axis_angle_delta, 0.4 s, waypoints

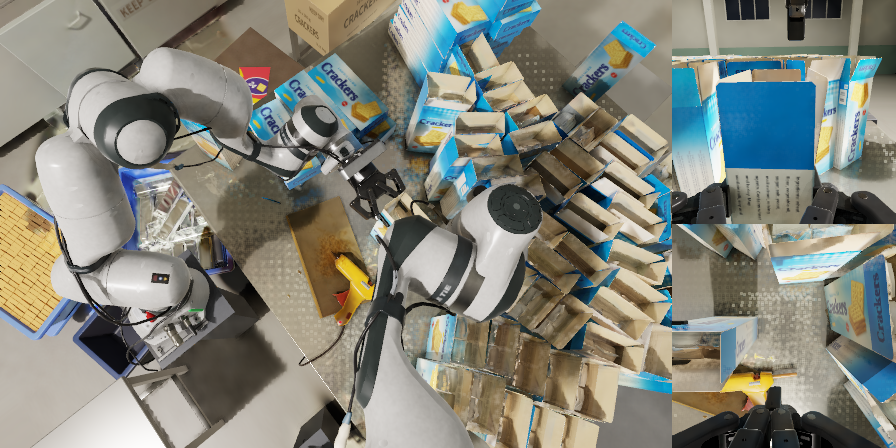R 519 -65 345, 0 0 -100, 1 -100 0, 1. L 542 78 223, 1 -98 -18, -100 0 -1, 57. Camera 257 -41 1173, 16 20 -97, 77 -63 0

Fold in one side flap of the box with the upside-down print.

right position: 0.0 0.0 0.0; gripper: 0.0
left position: 0.0 1.1 -0.5; rotation: -0.57 -0.44 -0.69 0.2; gripper: 5.7
